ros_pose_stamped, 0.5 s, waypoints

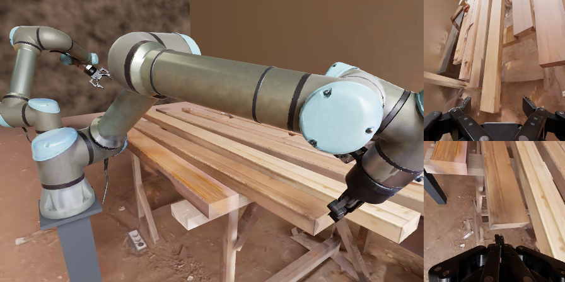R 473 -882 117, 17 45 -87, 99 -8 15, 0. L 425 890 209, 64 -40 -66, -75 -11 -66, 88. Camera -16 -1124 463, 52 78 -34, 83 -56 0
right_pose: {position: {x: 0.4733, y: -0.8818, z: 0.1172}, orientation: {x: -0.700, y: -0.669, z: -0.226, w: 0.108}}
right_gripper: {position: 0.0004}
left_pose: {position: {x: 0.4254, y: 0.8900, z: 0.2093}, orientation: {x: -0.628, y: 0.661, z: -0.399, w: 0.104}}
left_gripper: {position: 0.0876}

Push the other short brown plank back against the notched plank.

right_pose: {position: {x: 0.4838, y: -0.8949, z: 0.1177}, orientation: {x: -0.702, y: -0.666, z: -0.231, w: 0.104}}
right_gripper: {position: 0.0000}
left_pose: {position: {x: 0.4254, y: 0.8900, z: 0.2092}, orientation: {x: -0.628, y: 0.660, z: -0.399, w: 0.103}}
